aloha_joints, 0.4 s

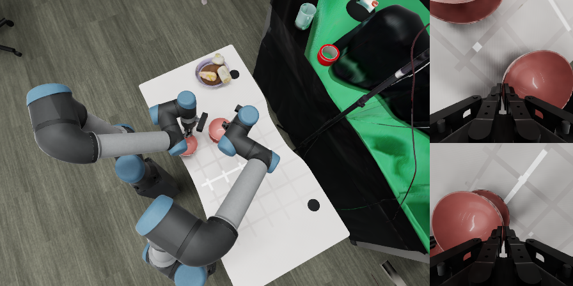R joints -155 -69 96 -116 -80 -7, 468 162 137, -10 16 -98, 51 -84 -18, 4. L joints -190 -98 141 -126 -98 40, 309 294 69, -14 -12 -98, -76 -63 19, 4. Camera 208 -111 1267, 14 23 -96, 84 -54 -1
[-3.320, -1.714, 2.463, -2.201, -1.712, 0.702, 0.05, -2.711, -1.196, 1.678, -2.029, -1.388, -0.122, 0.05]

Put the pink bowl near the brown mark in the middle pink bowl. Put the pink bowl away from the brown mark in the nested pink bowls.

[-3.320, -1.714, 2.463, -2.201, -1.712, 0.702, 0.00, -2.706, -1.190, 1.669, -2.030, -1.387, -0.117, 0.00]
